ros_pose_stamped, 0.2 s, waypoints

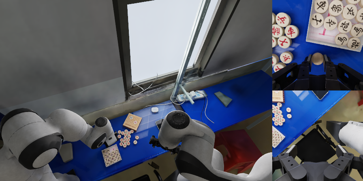R 123 -192 343, 0 1 -100, -38 -93 -1, 85. L 282 138 24, 0 0 -100, -55 84 0, 24. Camera -78 -62 1077, 62 0 -78, -3 -100 -2
right_pose: {position: {x: 0.1227, y: -0.1917, z: 0.3433}, orientation: {x: -0.981, y: 0.193, z: 0.001, w: 0.006}}
right_gripper: {position: 0.0850}
left_pose: {position: {x: 0.2824, y: 0.1379, z: 0.0235}, orientation: {x: -0.286, y: 0.958, z: 0.000, w: 0.001}}
left_gripper: {position: 0.0238}

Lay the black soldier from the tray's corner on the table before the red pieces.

right_pose: {position: {x: 0.1227, y: -0.1917, z: 0.3434}, orientation: {x: -0.981, y: 0.194, z: 0.001, w: 0.005}}
left_pose: {position: {x: 0.2826, y: 0.1377, z: 0.0456}, orientation: {x: -0.289, y: 0.957, z: 0.002, w: 0.002}}
left_gripper: {position: 0.0000}
